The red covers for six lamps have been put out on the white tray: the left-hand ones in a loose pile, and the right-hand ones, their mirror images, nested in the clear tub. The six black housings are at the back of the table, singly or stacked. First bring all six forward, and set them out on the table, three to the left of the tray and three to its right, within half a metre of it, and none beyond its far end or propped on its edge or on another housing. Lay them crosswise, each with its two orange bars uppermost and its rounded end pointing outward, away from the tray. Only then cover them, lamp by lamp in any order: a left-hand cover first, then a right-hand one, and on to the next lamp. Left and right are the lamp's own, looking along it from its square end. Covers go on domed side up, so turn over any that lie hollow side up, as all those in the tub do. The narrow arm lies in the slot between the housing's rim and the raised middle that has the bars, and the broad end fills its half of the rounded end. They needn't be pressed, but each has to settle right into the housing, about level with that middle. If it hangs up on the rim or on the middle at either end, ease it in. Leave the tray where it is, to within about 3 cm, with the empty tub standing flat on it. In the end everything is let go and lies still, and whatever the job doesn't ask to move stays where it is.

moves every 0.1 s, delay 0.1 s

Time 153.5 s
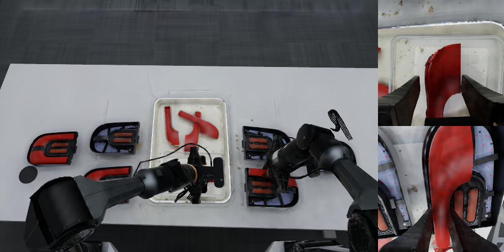C564 R552699304474596494491492401021 L506707308533591525498527404054

R499509501 L498501499
R499506501
R498503501
R498502501
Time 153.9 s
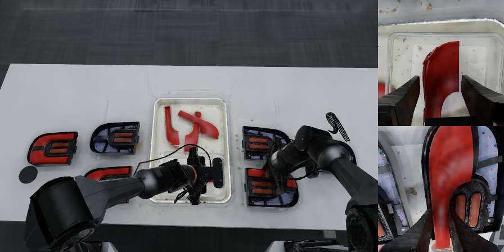C564 R552702304474596494491492401021 L505707308533591525499527404054

R499502501
R499502500
hold
hold
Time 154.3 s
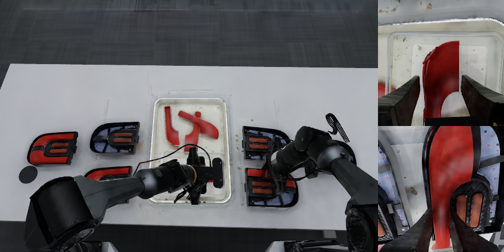C564 R552702305474596495491493401021 L505707308533591525499527404054

hold
hold
R500500500500500500514 L500500500500500500475
R500500500500500500512 L500500500500500500475
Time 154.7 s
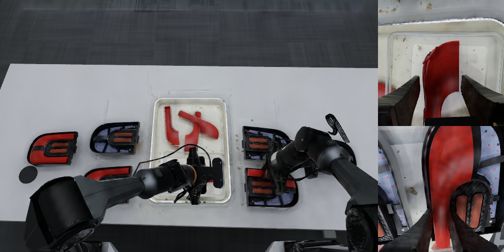C564 R552702305474596495491493401022 L505707308533591525499527404049

R500500500500500500509 L500500500500500500486
L500500500500500500487
L500500500500500500487
hold
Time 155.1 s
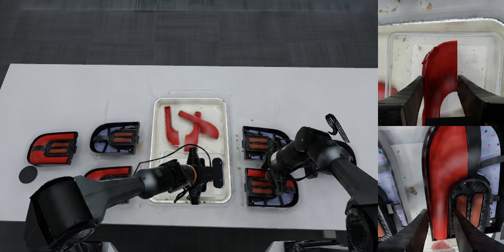C564 R552702305474596495491493401032 L505707308533591525499526404044

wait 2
R502494501 L500493499
R504489501 L500485499
R505483501 L500474501
R506477502 L501463503
R506481503 L503464512
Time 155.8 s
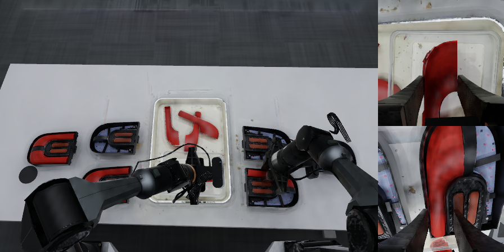C564 R552700304473596494492491401032 L504704307531592524498526403044

R505487503 L503470518
R504492503 L503477520
R503493503 L502484513
R503494503 L502489512
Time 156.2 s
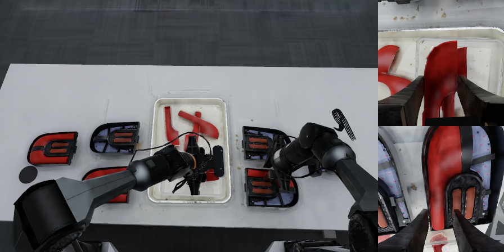C564 R552698304473596494492491401032 L505696312532592524499526403044

R503494503 L502492512
R502495502 L503492513
R501497501 L503494512
R501498500 L502496510
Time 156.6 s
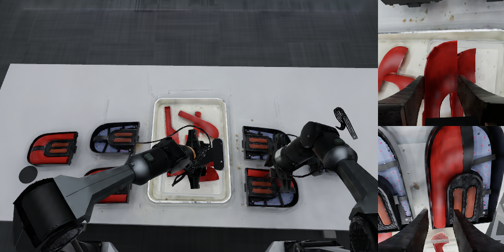C564 R553696305473596495492492401032 L505693316533591525499526404044

L502497509
L502497510
L503497509
L503497506
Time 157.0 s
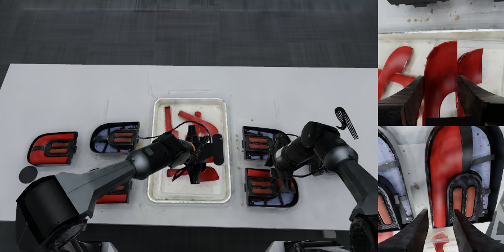C564 R553696305473596495492493401032 L505693319533591524499526404044

L502498503
L502498502
L502498501
L502498501
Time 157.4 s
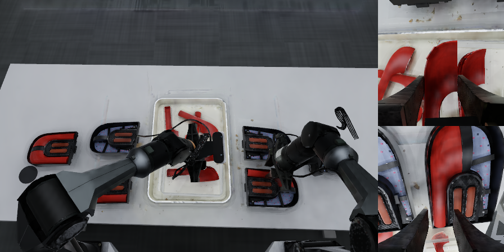C564 R553696305473596495492493401032 L505693320533591524499526404043

L502499501
hold
hold
hold
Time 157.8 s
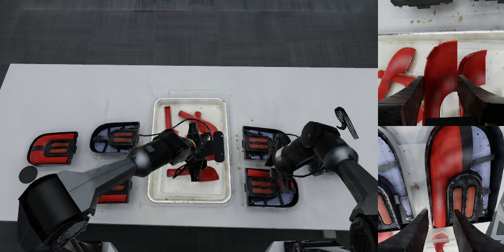C564 R553696305473596495492493401032 L505692320533591524499526404043

hold
L500502487
L499505475
L498511467
L500512468
L502507480502500498490
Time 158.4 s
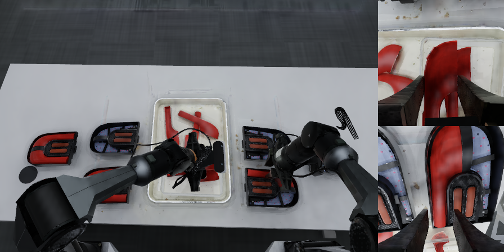C564 R553696305473596495492493401032 L504696312531593522498524403043

L502509489502500498490
L502510496503500497490
L502513497502501498490
L502514497
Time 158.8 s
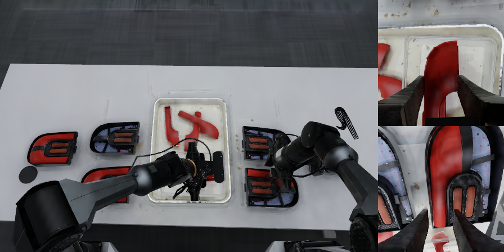C564 R553696305473596495492493401032 L504700308531592524499525403043

L502511497
L502510497
L501509498
L501510498
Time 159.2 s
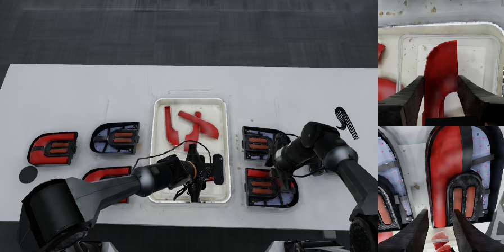C564 R553696305473596495492493401032 L505703308532592524499525403043

L501511498
L501511498
L501509498
L501506498
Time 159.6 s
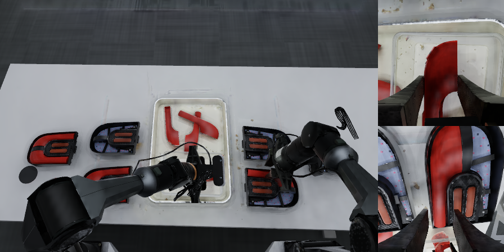C564 R553696305473596495492493401032 L505706308532592524499525403043

L501503498
L500503498
L500503497
L500502498
